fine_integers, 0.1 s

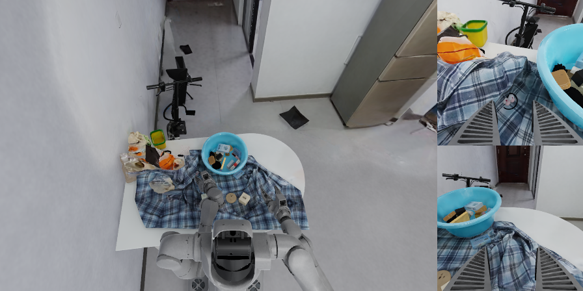R 384 -249 175, 88 16 -44, 17 -98 0, 77. L 509 165 101, 71 32 -63, 42 -91 0, 59. Camera -160 44 1444, 56 0 -83, 0 -100 0
38357,-24882,17532,-25803,-2253,-16042,7683,50916,16488,10140,-26176,-5716,-12538,5860

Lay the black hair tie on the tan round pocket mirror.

38369,-24863,17550,-25796,-2277,-16036,7750,52307,17368,8332,-26317,-6334,-11730,5980
